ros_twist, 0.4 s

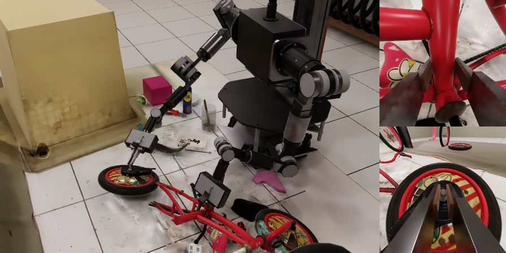R 726 80 175, 63 66 -41, 71 -70 -2, 9. L 516 470 141, 40 8 -91, 41 -91 10, 31. Camera 952 1539 1373, -28 -78 -56, -94 34 0

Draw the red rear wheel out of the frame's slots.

right_twist: {linear: {x: 0.019, y: -0.033, z: 0.001}, angular: {x: -0.04, y: -0.02, z: 0.02}}
right_gripper: {position: 0.000}
left_twist: {linear: {x: -0.003, y: 0.002, z: 0.000}, angular: {x: 0.02, y: 0.00, z: -0.02}}
left_gripper: {position: 0.074}
